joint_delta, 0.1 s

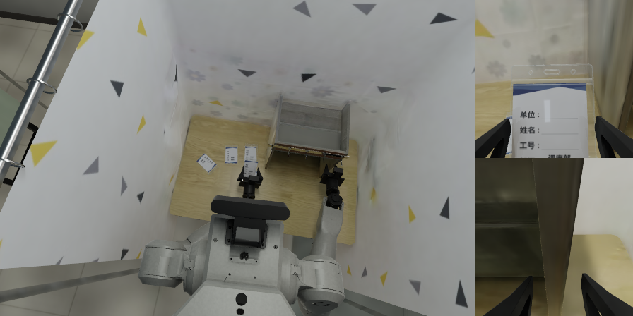R joints 19 -12 -15 98 -13 -11 10, 513 -425 187, 94 -6 -34, -6 -100 0, 42. L joints -7 15 -48 -92 5 -2 -48, 464 -19 169, 99 1 -15, -1 -99 -15, 74. Camera 50 27 1564, 32 2 -95, 10 -99 1

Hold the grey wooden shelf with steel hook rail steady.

R500500500500500500500494 L515505478515450451494497
